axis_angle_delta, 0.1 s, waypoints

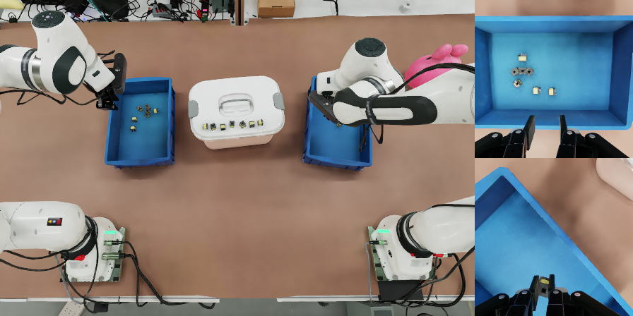R 405 -301 142, 2 -2 -100, 76 65 1, 16. L 418 439 212, -1 0 -100, -100 -6 1, 34. Camera -87 23 1040, 35 0 -94, 0 -100 -1

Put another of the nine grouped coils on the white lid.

right position: -1.6 8.0 4.6; rotation: 0.07 0.08 -0.99 14.0; gripper: 0.0
left position: 0.0 0.0 0.0; rotation: 0.12 -0.75 0.65 0.2; gripper: 3.3
